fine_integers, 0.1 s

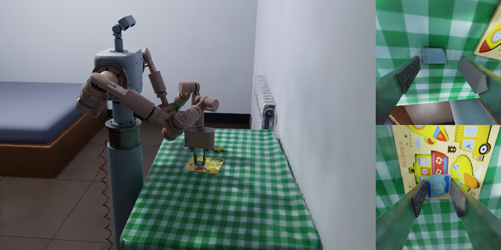R 399 -53 43, 2 9 -100, 98 -18 0, 38. L 343 179 38, -4 -10 -99, 1 -99 10, 69. Camera 518 -1776 869, -10 93 -34, 99 10 0
39851,-5293,4268,-23721,-19677,-1143,3844,34311,17928,3769,30359,127,-672,6866

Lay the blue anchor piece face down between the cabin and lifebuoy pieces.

39942,-4533,4971,-22717,-19169,-2379,3368,34866,17295,4564,28934,402,-1723,6694
